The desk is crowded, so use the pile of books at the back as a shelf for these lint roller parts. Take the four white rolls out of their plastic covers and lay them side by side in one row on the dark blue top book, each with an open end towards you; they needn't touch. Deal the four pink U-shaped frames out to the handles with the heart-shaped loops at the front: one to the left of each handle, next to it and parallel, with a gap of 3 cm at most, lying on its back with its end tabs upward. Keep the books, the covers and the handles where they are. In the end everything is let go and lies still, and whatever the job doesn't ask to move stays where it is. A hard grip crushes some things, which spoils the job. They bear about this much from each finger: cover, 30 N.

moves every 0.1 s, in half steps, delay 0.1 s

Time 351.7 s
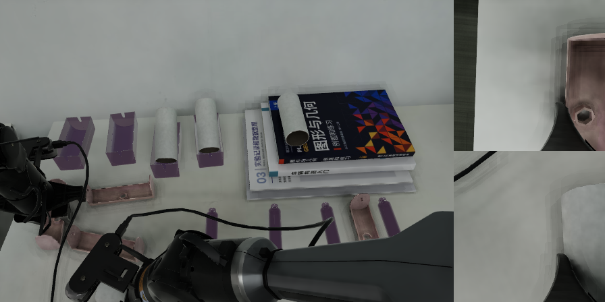C549 R461643298454586521542500591039 L420645336500598518599497512031

R513434497500500500504 L500426497
R513430497 L499422496
R510448496 L497444497
R506470498 L497466497
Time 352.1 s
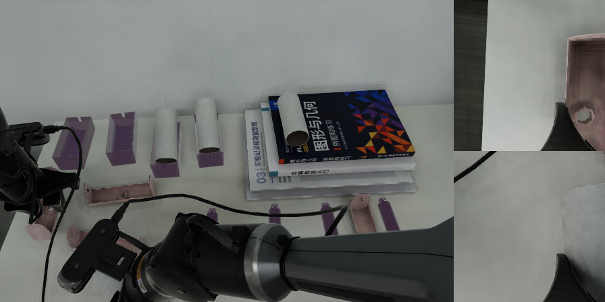C549 R462634298453586522542500591039 L420636336501598518599497512031

R506486498 L496484498
R506492500 L496488498
R506492500 L496488501
R504492499 L496488501
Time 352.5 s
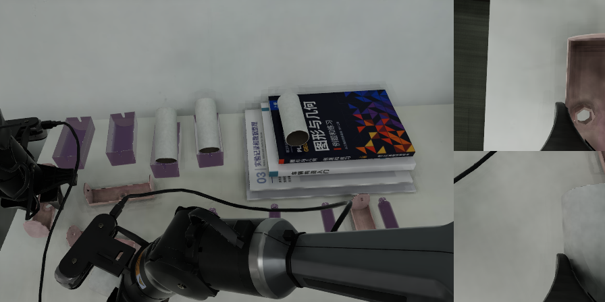C549 R462632298453586522542500591039 L420634335501598518599497512032

R502492499 L496490501
R502494499 L497494500
hold
hold
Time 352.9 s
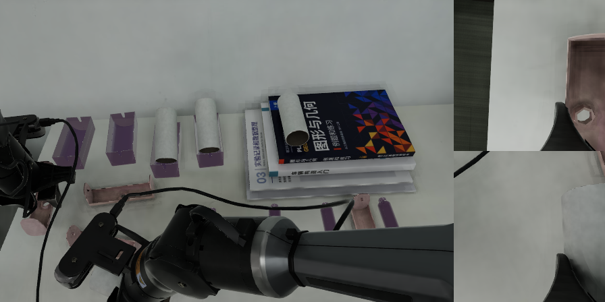C549 R463631298454586521542500591039 L420633335500598518599498512032

hold
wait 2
R512492526500508500500
R526484554501514502500
R525484550501512502500
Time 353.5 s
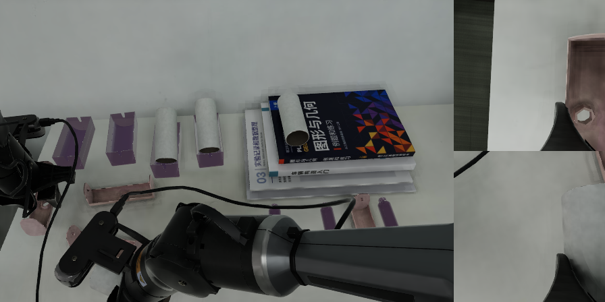C549 R463630299454586522543500590039 L420633335500598518599498512032

R530480559503516503500
R533478562503516503500
R539474569503518503500
R545474575503520503500
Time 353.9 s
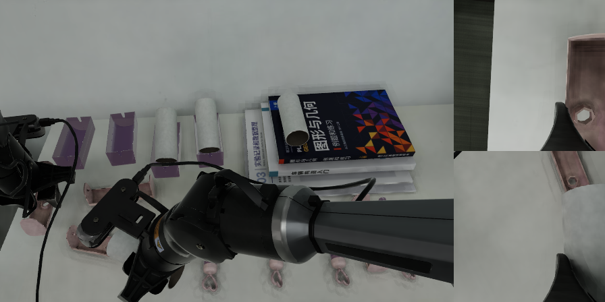C549 R468627308454585527550500586039 L420633335500598518599498512032

R548472575503520503500
R548472573503520503500
R551472570503520503500
R552472569503520503500
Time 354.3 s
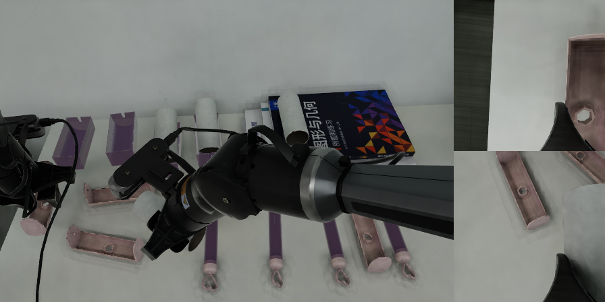C549 R475623320456584532559500580039 L420633335500598518599498512032

R555474566503520503500 L526488509503502500500
R557474565503520503500 L553478518506504500500
R540482545503514503500 L551478516506504500500
R540486545501514502500 L559476515506504498500
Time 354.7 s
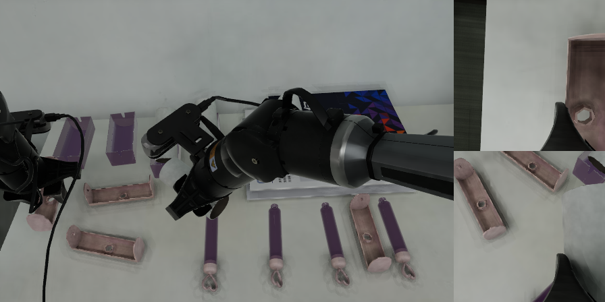C549 R484618331459583538568500573039 L424631337500598520599498511032

R546486550501516502500 L563474517506504498500
R556486557501520502500 L577480518505504496500
R565486565501522502500 L587488520
R567488564501522502500 L587496517502504496500
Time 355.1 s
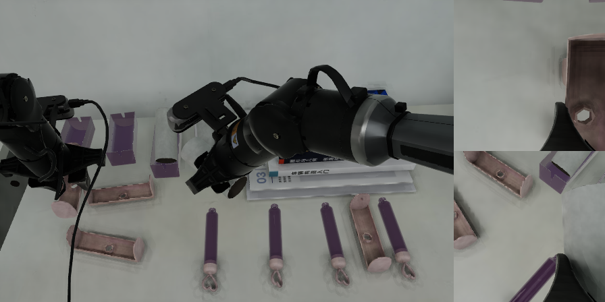C549 R491616339462582542574500567039 L434627340502597523600496509032

R570490561502520499500 L587502514
R570492558500520500500 L587510508497502497500
R571494557500522500500 L589512507496502498500
R572494554500522500500 L589514504495502497500
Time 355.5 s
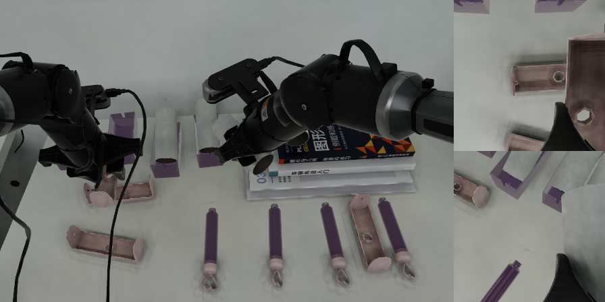C549 R502615349467582546581500558039 L449625343504597525600494507032

R573494553500522500500 L589514502495502497500
R575496552502520499500 L590514496
R578498549502520499500 L588514492496504498500
R579502548499520498500 L589514489
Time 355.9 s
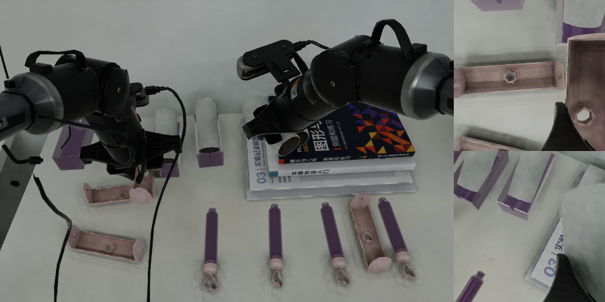C549 R514614357472582550588501548039 L464626344506597524599492506032

R581504546499522498500 L587514487496504498500
R581510543499522498500 L587514484
R579518542497520497500 L586514480496502498500
R581524541495520497500 L585514476
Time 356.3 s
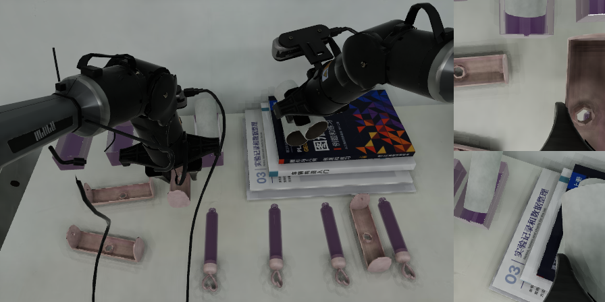C549 R526613364478582553593501537039 L478627342508597523599490504032

R582524539495520497500 L585514473499502498500
R584526535495520497500 L584514471
R584526532495520497500 L583514470497502500500
R585528530495520497500 L583516467496502498500
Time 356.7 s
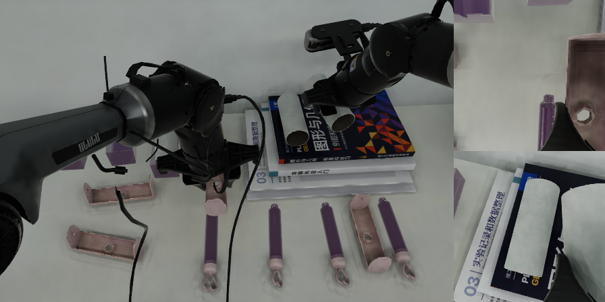C549 R539615371485583554596500527039 L492627339510597523599489503032

R586528528495520497500 L582518463
R586528525495520497500 L579520460497502500500
R588528524495520497500 L578522458497502500500
R588528521493520498500 L574530457496502501500
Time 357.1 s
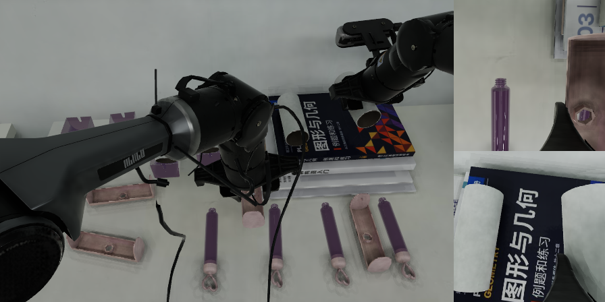C549 R553618375491584553599500516039 L506629333512597522599487503032

R588530518493520498500 L574534457494502502500
R578534516496518498500 L570540455495502504500
R569536514497516500500 L568544453495502504500
R545546511499510498500 L559548458495502504500
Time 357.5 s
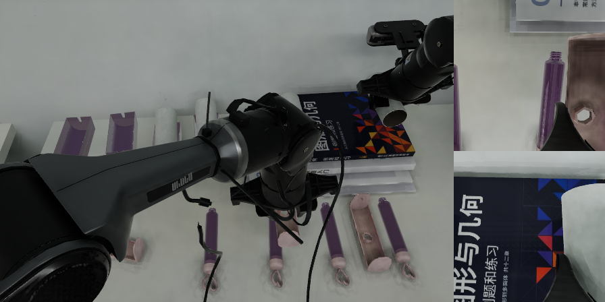C549 R566621378497586551600500505039 L518633327512597520599487502032

R525552510500506500500 L551550464
R509548508 L530554476
R504542505 L514556488
R504530505 L507546496
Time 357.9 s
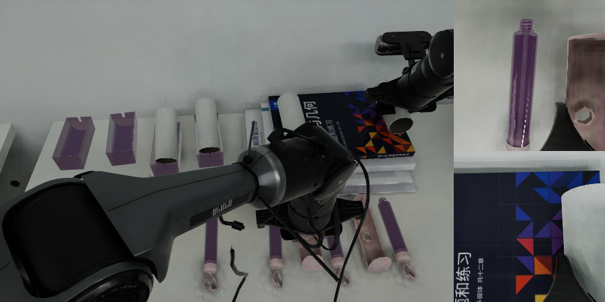C549 R570627379499586551600500502039 L525640321511598519599489502032

R505520503 L503540497
R504516502502502499514 L502530496
R504516502500502500511 L502522496
R504514502499500498506 L502518496500504500514
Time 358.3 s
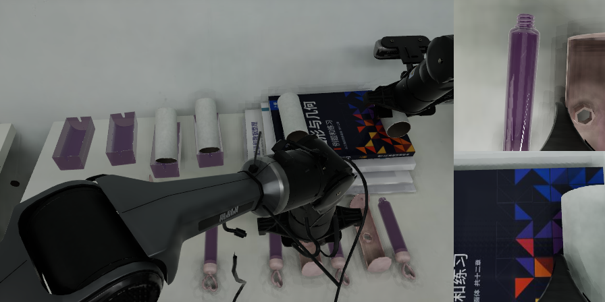C549 R570629379499586551600500502047 L525644321511598519599489502032

R503512500 L500516497500504500509
R502496499 L500514497
R500476497 L500510497
R499454493 L497492497
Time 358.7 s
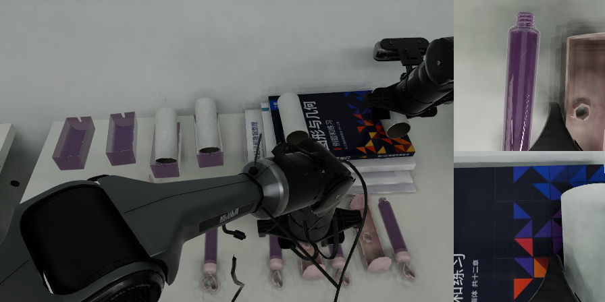C549 R570629379499586551600500502050 L525645321511598519599488502041

R498432489 L496476498501500502500
R497422487 L493452498504500502500
R495420486 L489432496507498502500
R494446487 L492432497508498501500
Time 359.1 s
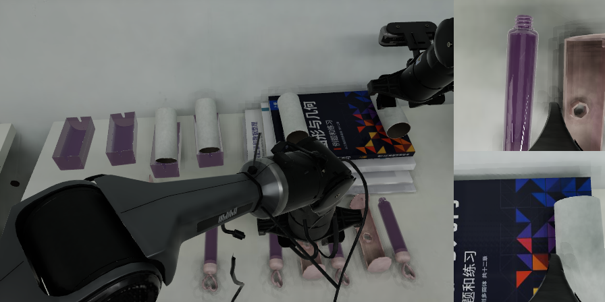C549 R570621378500586551600500501050 L525642321511597520599488501041

R494470490 L493448498508498501500
R495488494 L493464498
R495494494 L490472495504498502500
R495492497 L490474495
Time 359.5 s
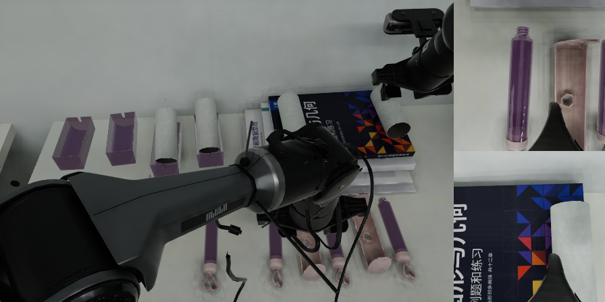C549 R570616378500586551600500501050 L525635322512596525599488500041

R495492497 L492472497504496502500
R495492497 L492474497
R496496498 L493478495
R497496500 L495484497
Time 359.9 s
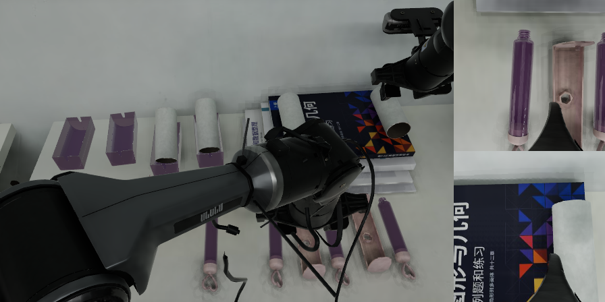C549 R569616377500586550600500501050 L525632322512596527599488501041

L495488497
L495490497
L496490498
L496490498
L496490498
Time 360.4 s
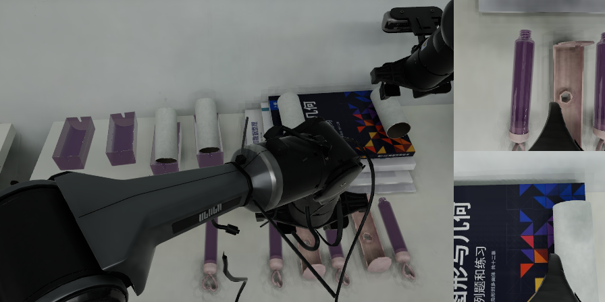C549 R569615377500586550600499501050 L524632321511596527599488501041

L499492498
L500496500
hold
hold
